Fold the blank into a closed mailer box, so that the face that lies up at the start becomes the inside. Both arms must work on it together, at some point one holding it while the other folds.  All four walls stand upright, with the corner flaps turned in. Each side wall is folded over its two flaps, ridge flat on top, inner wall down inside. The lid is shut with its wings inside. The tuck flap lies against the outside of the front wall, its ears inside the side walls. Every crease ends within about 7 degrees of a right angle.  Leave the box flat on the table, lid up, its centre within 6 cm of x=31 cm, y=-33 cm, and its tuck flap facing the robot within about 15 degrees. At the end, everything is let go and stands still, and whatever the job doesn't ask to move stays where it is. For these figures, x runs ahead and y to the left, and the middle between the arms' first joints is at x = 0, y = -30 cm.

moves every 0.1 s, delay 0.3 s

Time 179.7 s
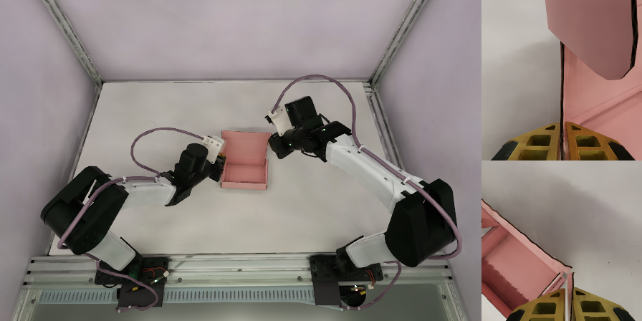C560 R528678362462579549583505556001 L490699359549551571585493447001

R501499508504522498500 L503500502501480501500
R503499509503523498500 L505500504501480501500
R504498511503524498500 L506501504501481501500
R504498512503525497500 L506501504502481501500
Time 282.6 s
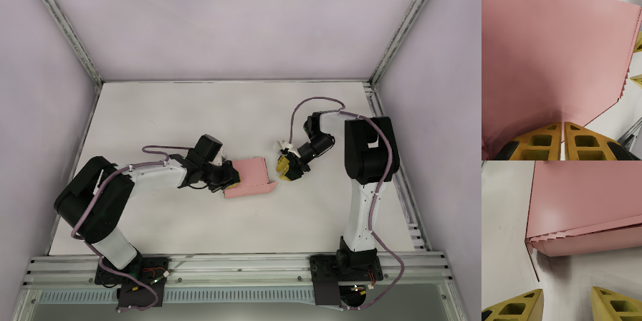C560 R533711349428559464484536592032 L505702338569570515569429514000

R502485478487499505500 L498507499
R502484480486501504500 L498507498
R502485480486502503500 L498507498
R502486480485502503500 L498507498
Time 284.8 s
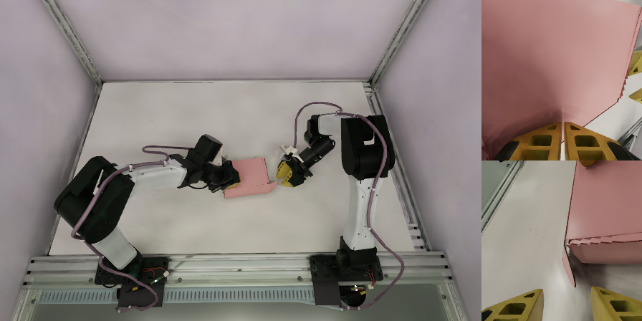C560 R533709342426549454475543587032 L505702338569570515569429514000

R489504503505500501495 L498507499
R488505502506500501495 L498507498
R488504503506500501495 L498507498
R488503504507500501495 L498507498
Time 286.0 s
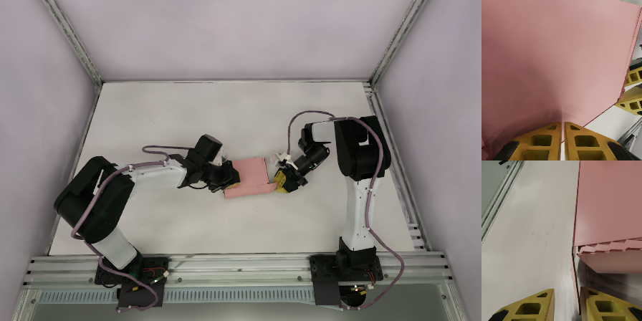C560 R530713337426548452478550584015 L505702338569570515569429514000

R494494508508500502500 L498507498
R494494508508500502500 L498507498
R495494508508500502500 L498507499
R496496506505500501500 L498507498
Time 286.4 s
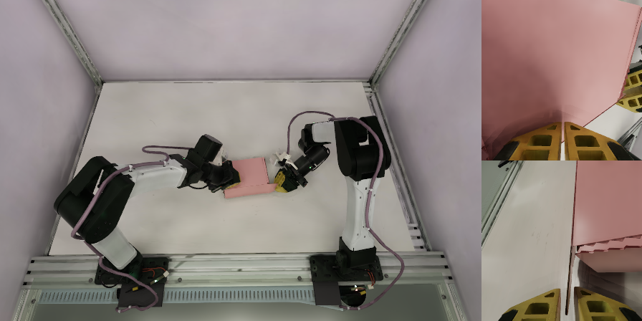C560 R530713336426548453480552583007 L505702338569570515569429514000

R498499503 L498507499
L498507498
L498507498
R500500499495503498500 L498507498
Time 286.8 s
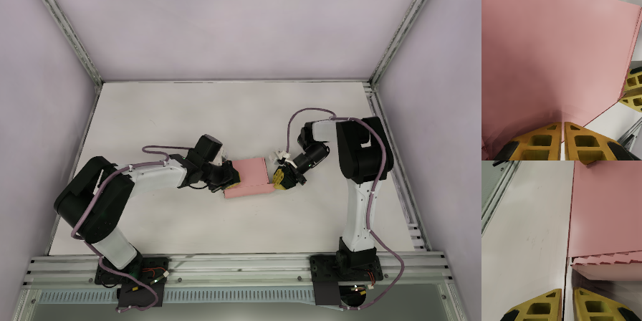C560 R528711339426550456479546587006 L505702338569570515569429514000

R501500498490507496500 L498507499
R501499496485511493500 L498507499
R501498495481513491500 L498507498
R502497497480515491500 L498507498
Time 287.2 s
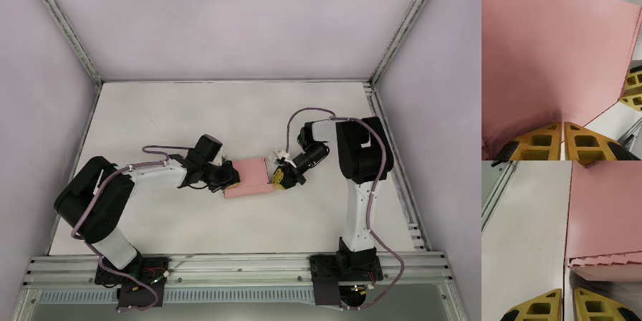C560 R528711339425550456482548586006 L505702338569570515569429514000

R501495499480516491500 L498507498
R502495498480516491500 L498507499
R501495499480515490500 L498507499
R501495500480515491500 L498507498
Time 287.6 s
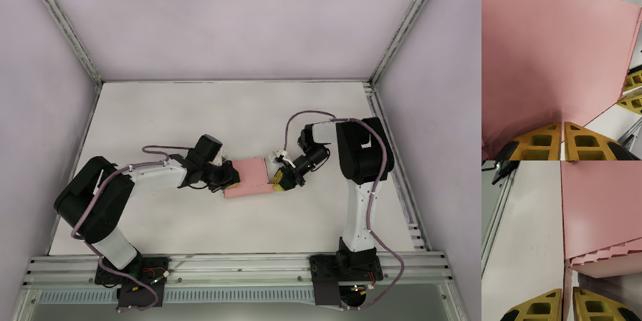C560 R528711336424548456497564577006 L505702338569570515569429514000

R502495500479515491500 L498507498
R502495500480516492500 L498507498
R502495500480517492500 L498507499
R502495501481518493500 L498507499
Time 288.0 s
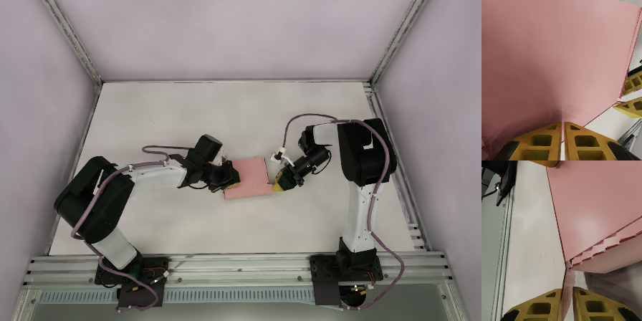C560 R528710334423547457513577562006 L505702338569570515569429514000

R502495502482518493500 L498507498
R502496503483518494500 L498507498
R502496503483518495500 L498507498
R502496504484518496500 L498507498
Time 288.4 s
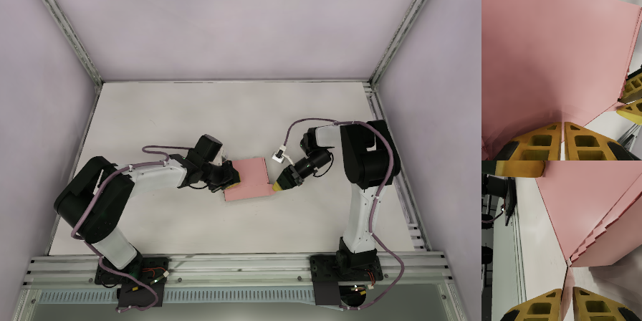C560 R528708333420546461526585546006 L505702338569570515569429514000

R502496504484518496500 L498507498
R502496505484518496500 L498507499
R501497505484518497500 L498507499
R501497506484518497500 L498507499
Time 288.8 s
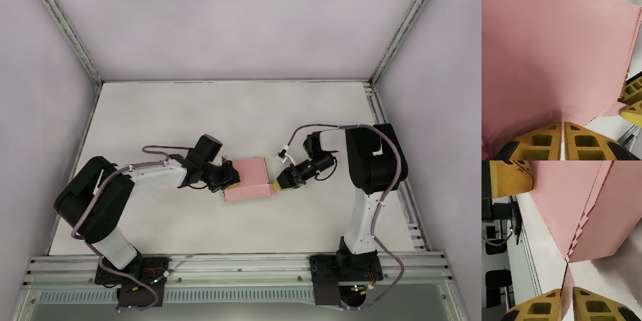C560 R528707332417544467537589527006 L505702338569570515569429514000

R501497506485518497500 L498507498
R501497506485518497500 L498507498
R501497507485518497500 L498507499
R501498508485519498500 L498507499
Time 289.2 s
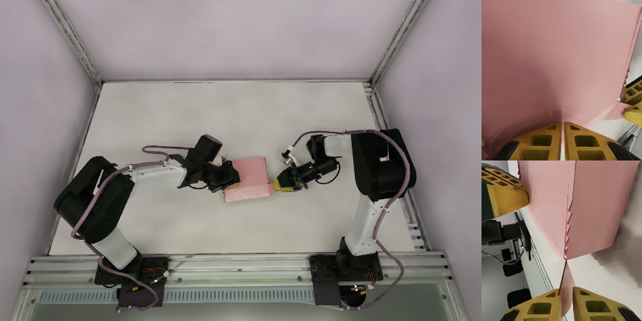C560 R528705331414544475543590507006 L505702338569570515569429514000

R501498509485519498500 L498507499
R501498509484519499500 L498507499
R501498509484519499500 L498507500
R501498509484519499500 L498507500
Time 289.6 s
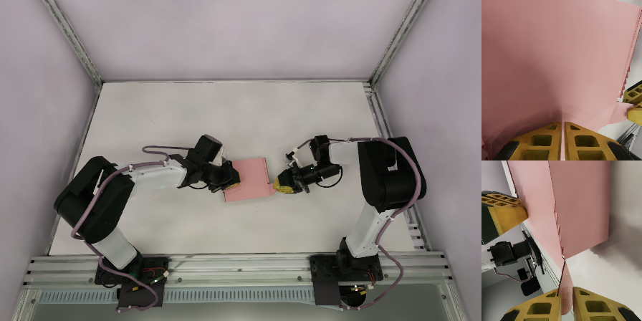C560 R528704331412544485547587485006 L505702337570570514569429514000

R501498509484520500500 L498507500
R500499510489515500500 L497507500
R501500510493510500500 L498507500
R501500510498505500500 L497507501
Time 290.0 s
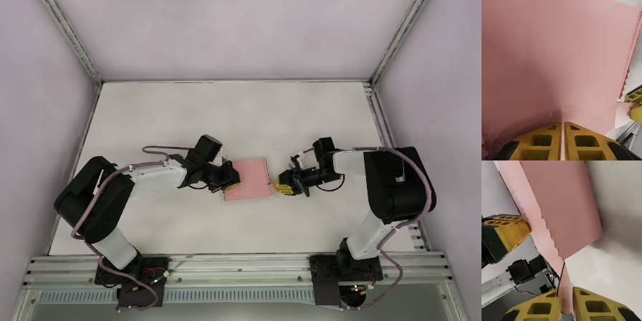C560 R527702331410544493543582463006 L505702337570570514569429514000

R502501509500503500500 L497507501
R501501508 L497507500
R501501507503501500500 L498507500
R501501506503501500500 L498507500
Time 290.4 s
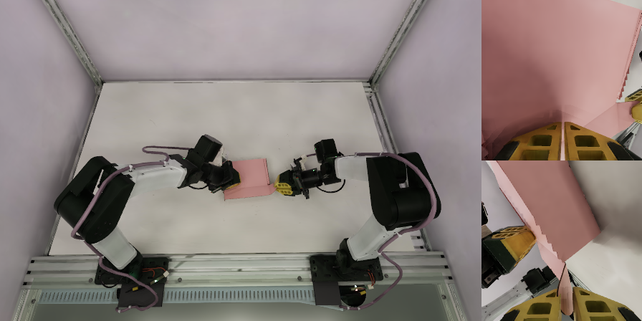C560 R527702331410544496540579453006 L505702337570570514569429514000

R501502505 L497507501
R501502503 L497507501
R501502502 L497507501
R501502501 L498507500
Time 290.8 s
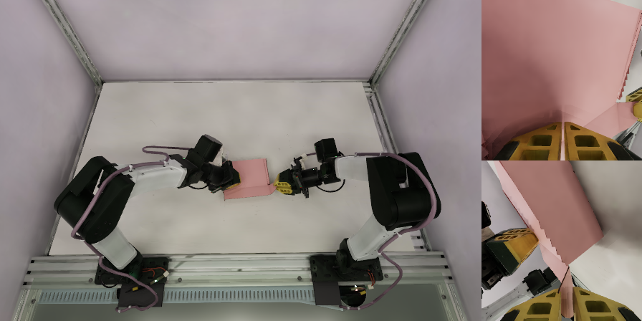C560 R527702332410543497540579454006 L505702337570570514569429514000

R501502500 L498507500
R501503500 L498507500
R501503499 L497507501
R501502499 L497507501
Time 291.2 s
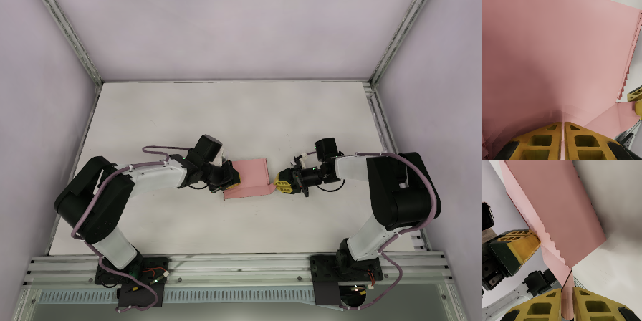C560 R527702333410543498539580455006 L505702337570570514569429514000

R500502499 L497507500
R500502499 L498507500
R500502499 L498507500
L497507501
L497507501
L497507501
R500501499500500499517 L498500500
R500501499500500499517 L498493500
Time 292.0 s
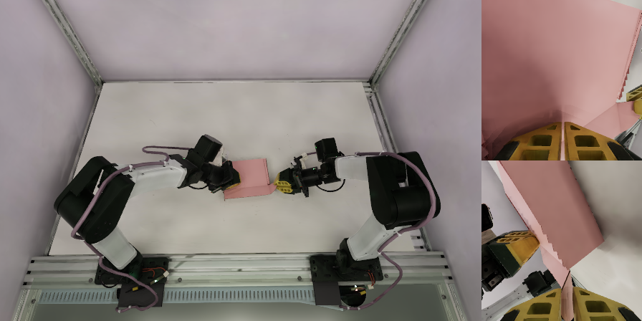C560 R527702333410543498539580454006 L505702337570570514569429514000

R507498500500500499509 L498486500
R513495500 L497480501
R519491500 L497478500506503506500
R521487501 L498476500513507509500
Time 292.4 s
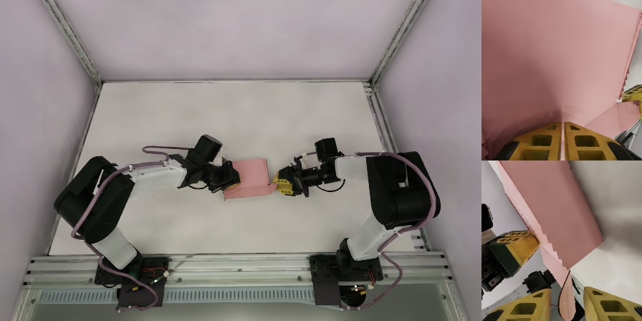C560 R527702333410543498539580455022 L505702337570570514569429514000

R515487506504496499500 L500473502520511510500
R508490508507493498500 L503471504524514510500
R502495510508491497500 L504468507527515510534
R501497511509491496500 L506465511529516509534
